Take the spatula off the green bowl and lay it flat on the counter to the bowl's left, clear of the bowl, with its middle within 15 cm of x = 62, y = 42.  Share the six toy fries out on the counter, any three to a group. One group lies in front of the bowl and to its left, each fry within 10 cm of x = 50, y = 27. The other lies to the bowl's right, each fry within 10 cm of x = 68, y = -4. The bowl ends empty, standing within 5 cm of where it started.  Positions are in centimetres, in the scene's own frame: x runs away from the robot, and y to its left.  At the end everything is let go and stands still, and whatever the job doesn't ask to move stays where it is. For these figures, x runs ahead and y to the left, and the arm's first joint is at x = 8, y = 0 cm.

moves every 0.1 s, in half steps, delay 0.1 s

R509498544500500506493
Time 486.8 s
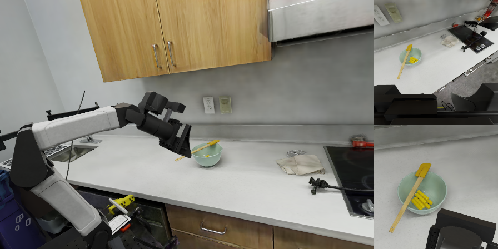C518 R486577410560566545561498421074

R518498589498502513492
R519512633496504518489
R513536644493508521494
R504552644490512518489
R497554643490514515500
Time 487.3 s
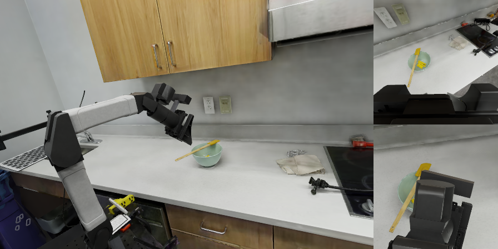C518 R488575433554570547564502423054

R486562637490516513489
R479568633491516511500
R475580617490514510493
R475586606489514508500
R478598583484512507500
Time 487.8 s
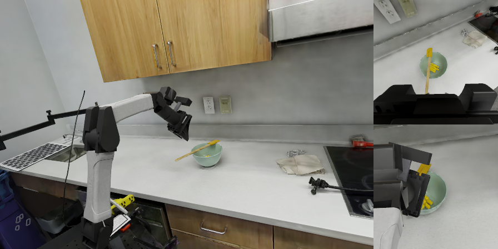C518 R483585463549576542561504421039

R484604572483512505500
R491580540486510506500
R498554516490508501500
R504528499494506500500
R504518499496504499500
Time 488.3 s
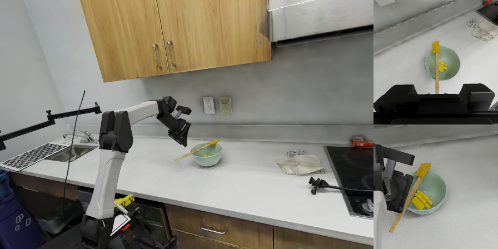C518 R479598474548580536559501419038

R503518497494504500500
R503520497494504500500
R501518499
R499520499
R497518500
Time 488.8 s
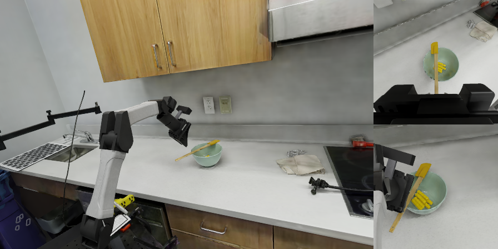C518 R480598474550580534557500418038

R497512500
R497506500
hold
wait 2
R503520506
R508536509
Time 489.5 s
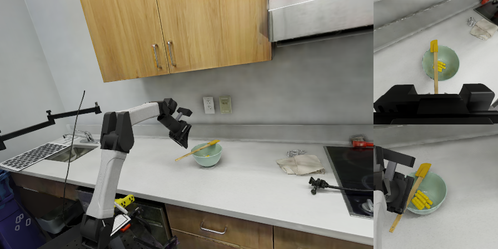C518 R480600474550580533557499418038

R507540507
R504556496493498504500
R504562493493498504500
R506562492493498504500
R503558489491498506500
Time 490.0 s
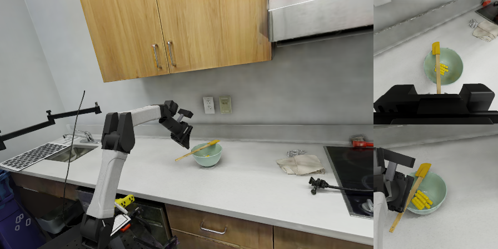C518 R482604477551578536557501418038

R503550489491498506500
R504546490493498504500
R503544492493496504500
R503546489493496504500
R503548489493496504500
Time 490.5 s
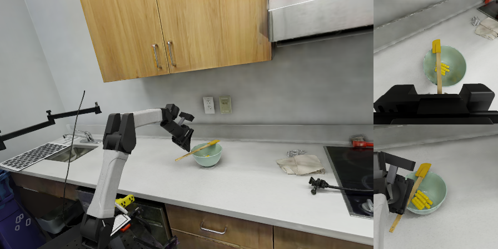C518 R482608478551579535557501418038

R502542487493496504500
R500536486491498506500
R500532486493498504500
R500528486493498504500
R500526486493498504500
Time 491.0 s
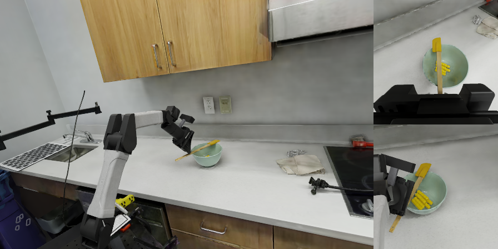C518 R482610479551579535557500418038

R500526486493498504500
R500524486496498504500
R502520490
R503508494
R506496500
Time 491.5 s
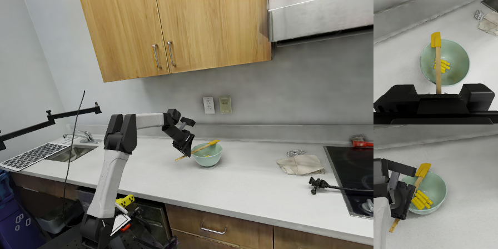C518 R482614477549581533558499418038

R501494501
R500494500
R500496500
R500494500
R500492500
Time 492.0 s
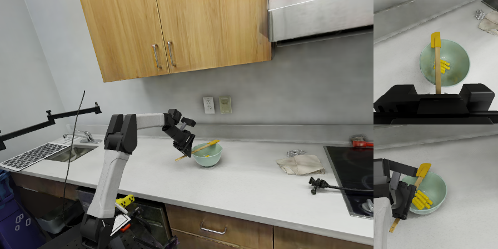C518 R482614477548581533558499418038

R501492501
R500492500
R500494500
R500494500
R500494500
R501492501
R500492500
R501492501
R501494501
R500494500
R500492500500500500462
R500494500500500500462
R501492501500500500477
R501492501501500499489
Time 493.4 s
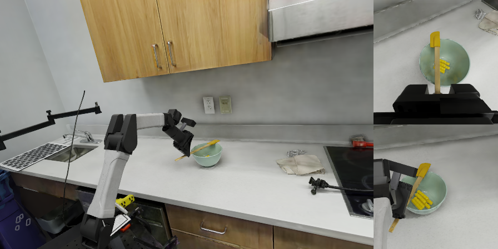C518 R482615476548581533558499418012

R503492503501500499489
R503492503501500499489
R501492504
R503492503
R503492503
R503494503
R501494504
R503494503
R501494501
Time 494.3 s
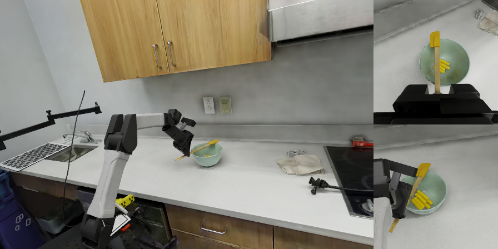C518 R482614476548581533558499418012

R501498501
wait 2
R501460501507500496490
R501424501514500492490
R477396522521496490490
R453384541526490489490
R420428567520484492490
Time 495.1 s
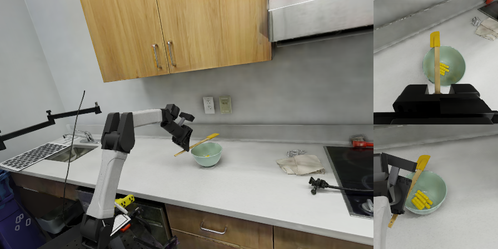C518 R482602478551576541559504419012

R383480587510478496490
R366526592503476500490
R368554588497476503490
R389598575490482504490
R405628566484488504490
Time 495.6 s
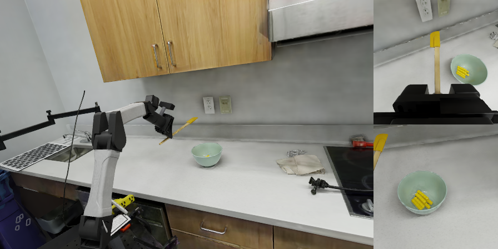C518 R460594494545569556572508431012

R422648552480492505490
R432654542479494504490
R446644531480496505490
R456634521482498504490
R467616512483498503490
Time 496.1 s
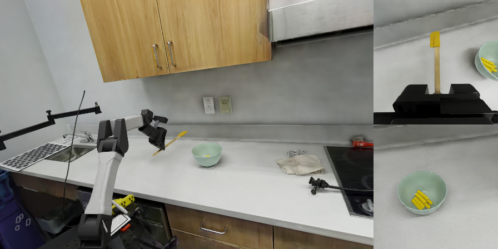C518 R445617504539576552578503437012

R472606508484500501490
R476590504487500501490
R480578500489500503490
R483566497490502501490
R484562498490502501490
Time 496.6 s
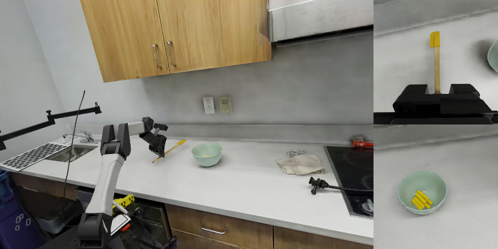C518 R443626504538579548578501438012

R484558498493502501519
R484556496492502500519
R485556493490502501518
R483558491489500503500
R483558491489500503500
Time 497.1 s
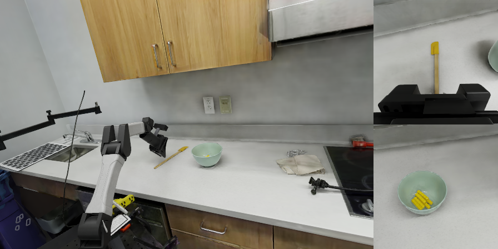C518 R443626505539578549578501437031

R485552490490500501500
R489536491493500501500
R496518493
R503510494
R503510494
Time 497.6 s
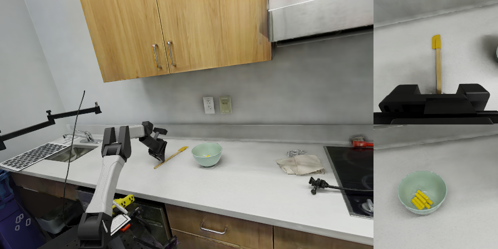C518 R441632505538580546578499438030

R503510494
R503508494
R503508494
R503506497
R503504497
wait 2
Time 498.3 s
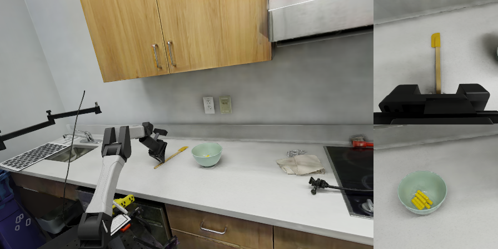C518 R441633504538581545578499437030

R500496503
R500496503
R500496503
R501456507508500500500
R501416513516500499500
R506364511521490496500
R508310509527480493500
R543286489524458488500
R580292467514440483500
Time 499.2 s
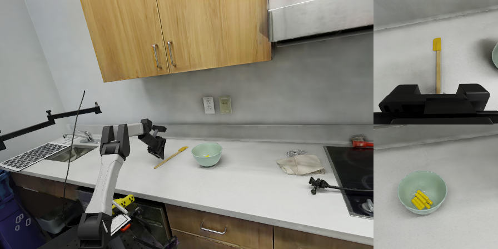C518 R441624504537578550581500441030

R621352440500424477500
R642414425486414472500
R637452416485404467507
R624460418488394465507
R610444420500388460506
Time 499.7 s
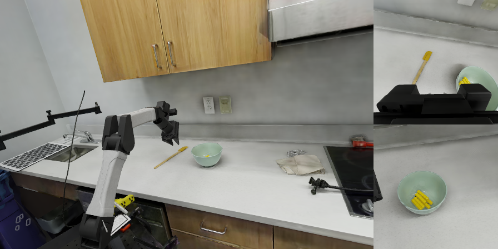C518 R469605492523577559597488478036

R605422427513384456500
R568448453516404468500
R533486479512424480500
R499522499504446493500
R480544511500460500500
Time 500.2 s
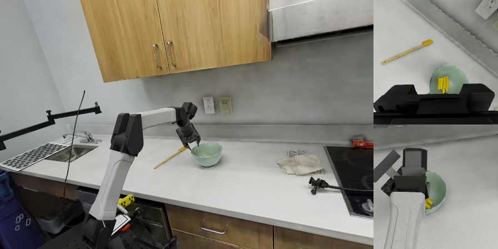C518 R491605478503576565593473527038

R484560510494474506500
R491564506491484508500
R494536506497490506500
R500500511504492501500
R500472514509494497500
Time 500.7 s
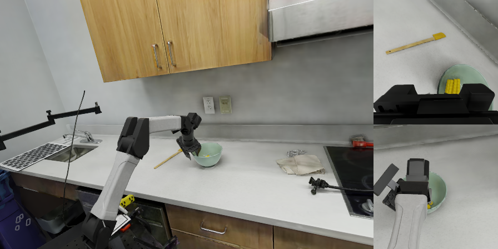C518 R488619477492580559590480540038

R500468514509494497500
R501470513509494497500
R501470513509496497500
R500472511509496497500
R500478508506498497500
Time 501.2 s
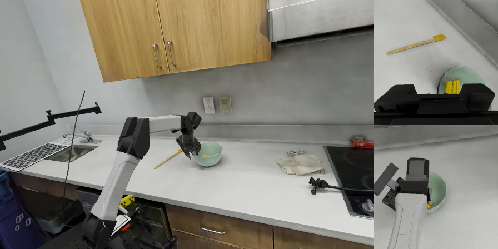C518 R488618478491579560589479541038

R500480506
R501482504
R503486503
R501486501
R501486501
R503488500
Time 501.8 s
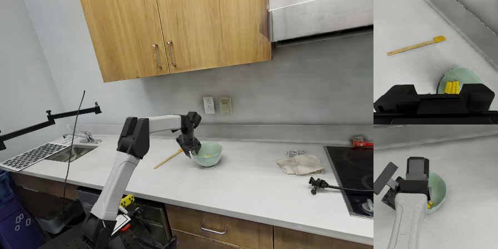C518 R488617479491578561589478541038

R501488499
R500488500
R500490500
R500494500
hold
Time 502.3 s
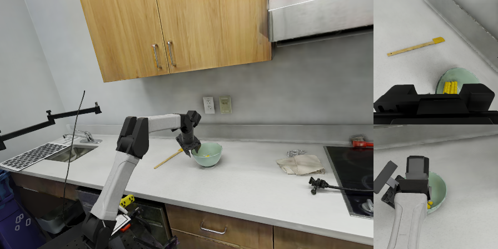C518 R489615479491578562588477541038

hold
R501504499
R501504499
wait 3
R500502500499500501462
R500504500499500501462
R500502500499500501477
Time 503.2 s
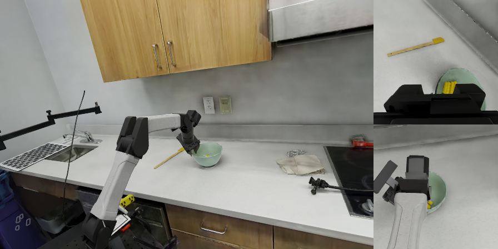C518 R489614479491578562588477541002

R499506499
R499506499
R500508500
R500506500
R496500504500510500500
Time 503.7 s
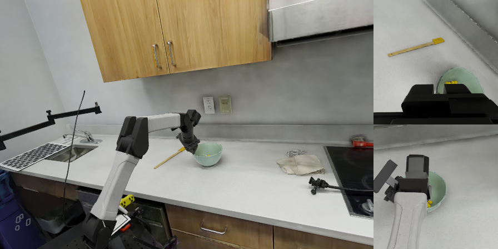C518 R488614479491578562588477541001

R491494511500522500500
R490496513499538501500
R479502513494550503500
R476502512494558503500
R479498510496566504500
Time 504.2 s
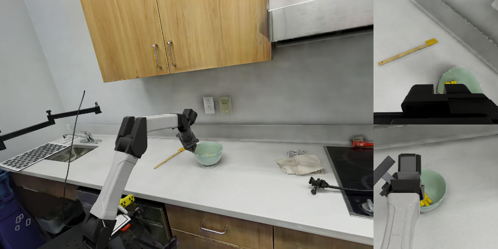C518 R487614485504577563594476523001

R487496507497568503500
R496496504497570503500
R503504503497564500500
R510508507499558499500
R511518503499540499500
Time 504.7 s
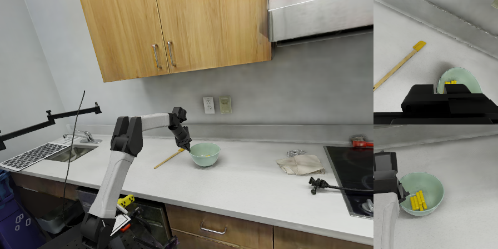C518 R484612488525577558597477489001

R510528496496526499500
R507534493494516500500
R504532496494510500500
R503532497494506500532
R501532499494504500532
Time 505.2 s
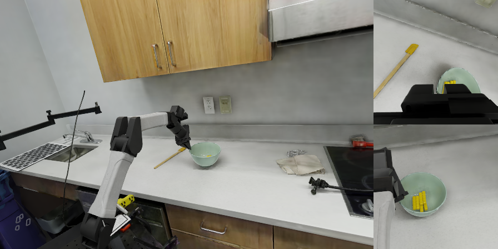C518 R486611488531577556595476479008

R499530499494504500524
R497524497
R496518499
R496510499
R497508497
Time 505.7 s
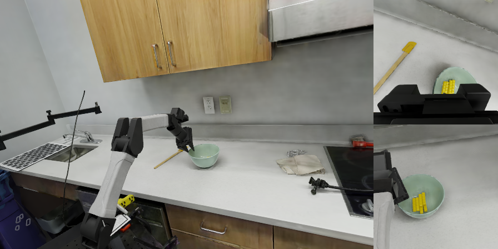C518 R486614488533578554594475478032

R497508497
R497506497
R497508497
R497508497
R497508497
R497508497
R497506497
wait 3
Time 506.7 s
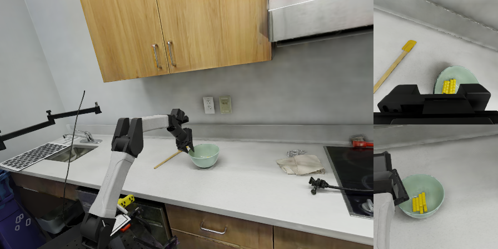C518 R486616488532578553595476478032

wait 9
R501462501507498499500
R501426504513498496500
R523394489521510502500
R545360475528520506500
R577370461532532516500
R609388449532544522500
R595448463522536520500
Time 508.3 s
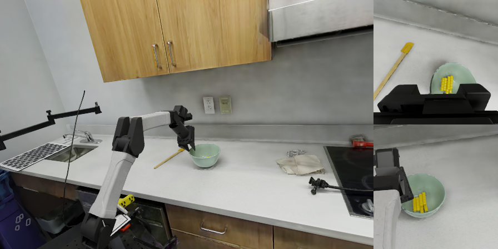C518 R492609482530579553593487466032

R564506488513524516500
R524528507506510511500
R496532516500502511500
R497506514
R503476514507500499500
